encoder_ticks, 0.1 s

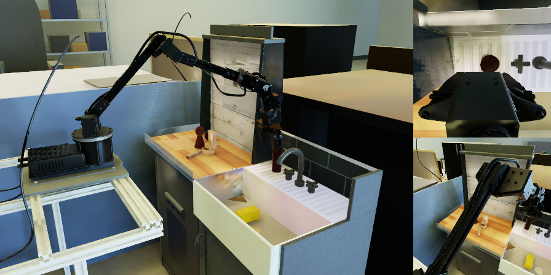R joints -15 43 -23 5 57 -20, 456 -117 91, 21 1 -98, 2 -100 -1, 46. Camera -112 -847 421, 43 84 -33, 89 -45 -1
1872,2543,1789,2111,2695,1826,46

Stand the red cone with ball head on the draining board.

1875,2436,1955,2105,2621,1869,52
